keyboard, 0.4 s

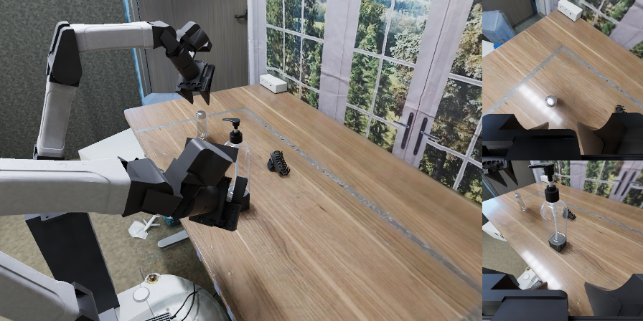R -47 477 496, 29 59 75, 93 0 -36, 74. L -133 438 977, 31 81 51, 92 -11 -38, 57. Camera 603, 0 56 83, 100 0 0

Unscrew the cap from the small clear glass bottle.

L> d3 f12 w17 k2 q4 j3
